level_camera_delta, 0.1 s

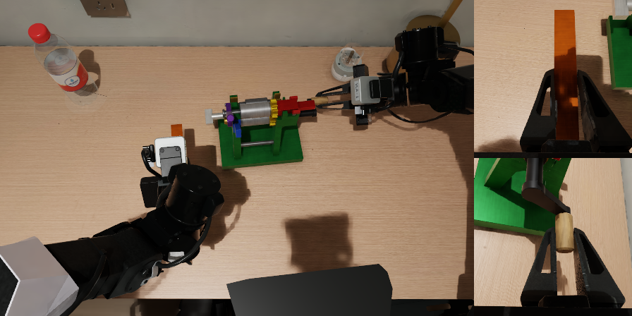R 163 588 351, -88 46 13, -9 -43 90, 15. L -101 575 219, -13 56 82, 99 5 12, 20. Camera 683, 0 93 37, 100 0 0

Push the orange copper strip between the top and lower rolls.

R500500500500500500496 L518470479506500495499
